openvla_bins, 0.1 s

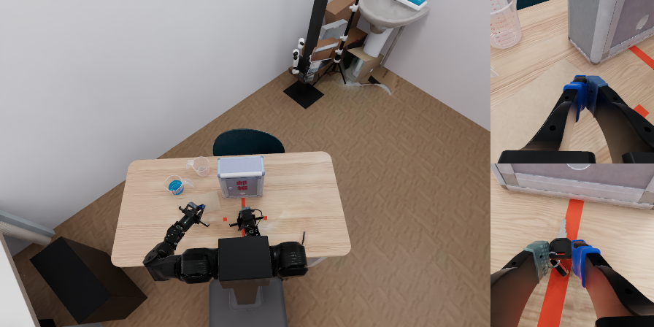R -8 246 1325, -20 -46 86, 97 -23 11, 21. L -204 208 1262, 49 -53 69, 85 45 -26, 0. Camera 1320, -2 -47 -88

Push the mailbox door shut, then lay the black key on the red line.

128 135 127 127 128 129 43 128 128 128 128 128 128 0
